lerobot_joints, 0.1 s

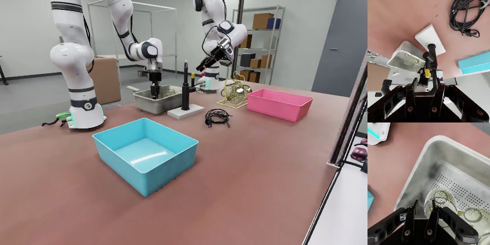R joints 48 3 35 -149 -18 141 -120, 72 -141 82, 15 -18 -97, -62 75 -23, 44. L joints 15 -15 -57 -143 -75 112 -50, 228 83 263, -41 -66 -63, 83 -55 3, 54. Camera 990 -823 429, -64 65 -40, 71 70 1
{"right_j1.pos": 47.8, "right_j2.pos": 3.3, "right_j3.pos": 35.2, "right_j4.pos": -149.2, "right_j5.pos": -17.8, "right_j6.pos": 140.7, "right_j7.pos": -120.3, "right_grip.pos": 50, "left_j1.pos": 14.8, "left_j2.pos": -15.4, "left_j3.pos": -56.6, "left_j4.pos": -143.1, "left_j5.pos": -75.1, "left_j6.pos": 112.0, "left_j7.pos": -50.1, "left_grip.pos": 61}

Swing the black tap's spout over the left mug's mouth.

{"right_j1.pos": 47.9, "right_j2.pos": 1.9, "right_j3.pos": 35.7, "right_j4.pos": -148.8, "right_j5.pos": -15.6, "right_j6.pos": 139.2, "right_j7.pos": -121.8, "right_grip.pos": 51, "left_j1.pos": 14.8, "left_j2.pos": -15.4, "left_j3.pos": -56.6, "left_j4.pos": -143.1, "left_j5.pos": -75.1, "left_j6.pos": 112.0, "left_j7.pos": -50.1, "left_grip.pos": 62}
